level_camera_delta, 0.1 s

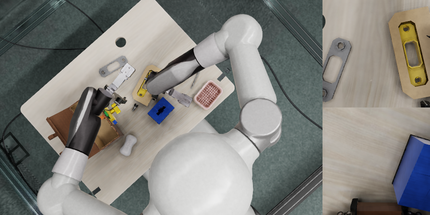R -11 1398 163, 0 100 -1, -47 0 -88, 60. L -191 1330 142, 11 97 22, 79 5 -61, 69. Camera 1421, 0 100 6, 100 0 0

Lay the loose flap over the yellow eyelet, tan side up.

R500503500500500500459 L500500500500500500501
